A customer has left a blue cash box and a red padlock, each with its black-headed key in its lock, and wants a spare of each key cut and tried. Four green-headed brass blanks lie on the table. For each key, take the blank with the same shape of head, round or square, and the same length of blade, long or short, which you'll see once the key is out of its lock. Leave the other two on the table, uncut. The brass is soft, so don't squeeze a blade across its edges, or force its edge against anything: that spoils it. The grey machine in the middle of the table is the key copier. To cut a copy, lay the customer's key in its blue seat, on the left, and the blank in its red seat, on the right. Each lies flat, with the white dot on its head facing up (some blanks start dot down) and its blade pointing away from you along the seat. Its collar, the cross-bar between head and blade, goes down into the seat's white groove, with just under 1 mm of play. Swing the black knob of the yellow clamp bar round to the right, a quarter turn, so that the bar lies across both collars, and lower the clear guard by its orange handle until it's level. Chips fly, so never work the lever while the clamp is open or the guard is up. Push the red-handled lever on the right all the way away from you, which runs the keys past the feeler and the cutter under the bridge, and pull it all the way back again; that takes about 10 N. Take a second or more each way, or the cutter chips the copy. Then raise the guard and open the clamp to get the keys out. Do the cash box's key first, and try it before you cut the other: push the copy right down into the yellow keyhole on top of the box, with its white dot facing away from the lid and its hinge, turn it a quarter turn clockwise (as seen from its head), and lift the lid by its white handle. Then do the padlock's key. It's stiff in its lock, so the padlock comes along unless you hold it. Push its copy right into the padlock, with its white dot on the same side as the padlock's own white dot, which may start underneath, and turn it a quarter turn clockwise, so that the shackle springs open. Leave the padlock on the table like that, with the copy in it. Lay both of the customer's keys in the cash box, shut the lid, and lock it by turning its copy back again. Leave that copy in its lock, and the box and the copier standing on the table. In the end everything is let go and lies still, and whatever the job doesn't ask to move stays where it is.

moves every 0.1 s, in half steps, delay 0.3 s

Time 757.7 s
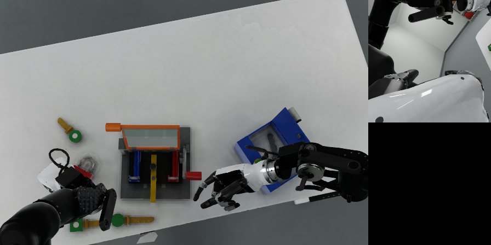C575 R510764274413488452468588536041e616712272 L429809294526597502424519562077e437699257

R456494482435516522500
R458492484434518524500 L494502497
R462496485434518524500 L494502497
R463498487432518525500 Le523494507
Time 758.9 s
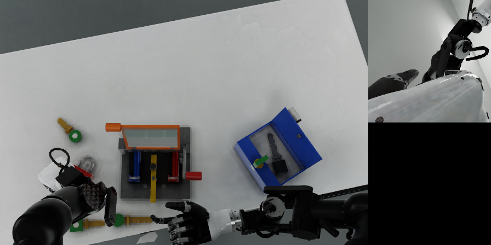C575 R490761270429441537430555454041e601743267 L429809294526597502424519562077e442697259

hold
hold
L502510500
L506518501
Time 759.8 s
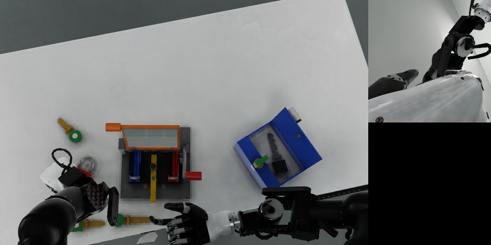C575 R489761269429440538430555454041e600743267 L430812295526597502424519562077e444700259

L502504498
hold
hold
L500502500500500500460
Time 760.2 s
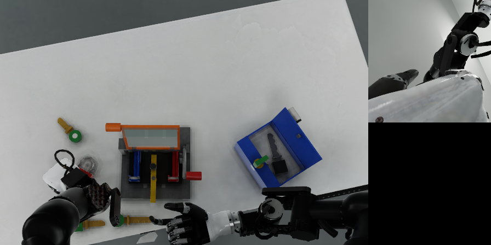C575 R489761269429440538430554454041e600743267 L430814295526597502424519562077e444703259

L500502500500500500460
L500502500500500500460
L500500500500500500460
L500500500500500500460
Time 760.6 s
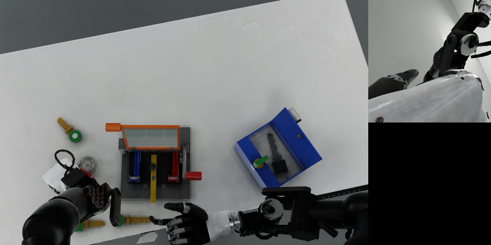C575 R489761269429440538430554454041e600743267 L430814295526597502424519562061e444703259

L500502500500500500460
hold
hold
hold
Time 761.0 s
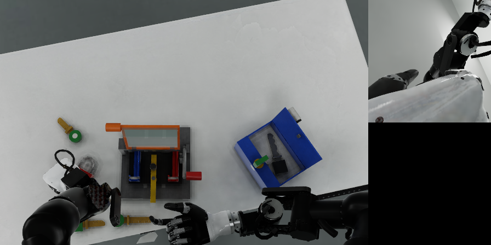C575 R489761269429440538430554454041e600743267 L430814295526597502424519562060e444702259

hold
R485494506500498500485 L500478498
R468488512502496502485 L500456498
R445476519504494502493 L501418506504494484490
R428468523504494502500 L507396509506488467490
R430462523504494502500 L505396509507482448490
R439464520 L507408507508478437490
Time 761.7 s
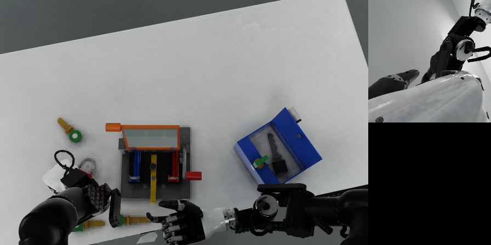C575 R485759271429440537430554453032e596743269 L432809293528596501424522562060e442697258

R456468516 L503418504509476433490
R468472512 L504424502509476433490
R483486508 L504430501509476433490
R494496503e491490511 L502436500507476432490
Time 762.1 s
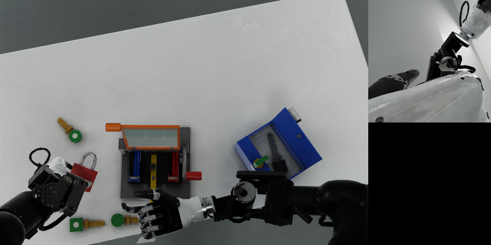C575 R471752276428439534431554452032e587742274 L437790293567573509435553554060e424681247

Re495490509 L502440498505476432490
L502442498505476432490
L505444495505476432490
L505448493505478434490
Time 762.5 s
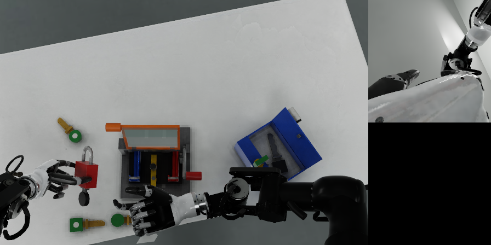C575 R469750277428439534431554452032e584741275 L441778293591537521458576549060e411681236

L507446493505478434490
L511446493505478432490
L513444492503480432490
L515444490503480432490
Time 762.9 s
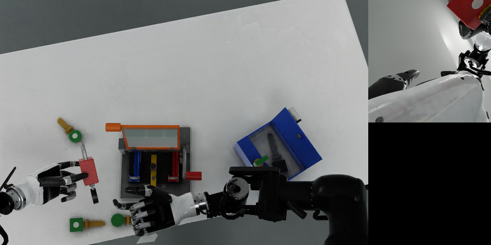C575 R469750277428439533431554452032e584740276 L445763293591482538497587549060e405689229

L517448492504482440490e486546472
L519452490501486446490e486544470
L508472487497488461490
Re495490507 L507478489499492474490
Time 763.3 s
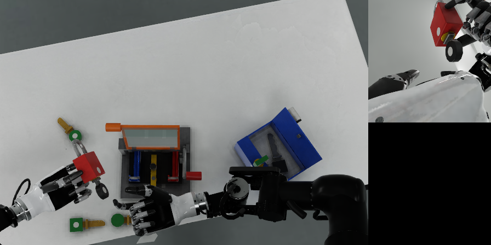C575 R469750277428439533431554452032e584740276 L448751293570445546527580554060e403696226

Re495490507 L502482498502496484490
L498494500e497508490
L496502498
hold
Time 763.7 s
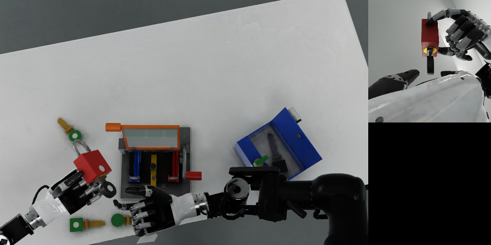C575 R469750277428439533431554452032e584740276 L451745291551430550543571557060e401702222

hold
L498496502
hold
hold
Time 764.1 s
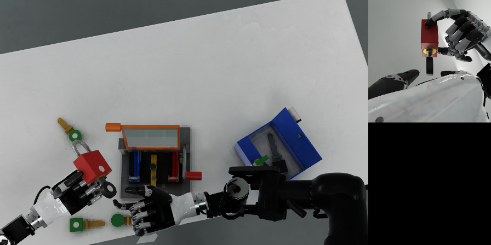C575 R469750277428439533431554452032e583739277 L451745291549429550544570556060e401703221

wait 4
R494494503
R485488506500502498500
R479484509
R479480507502502500500
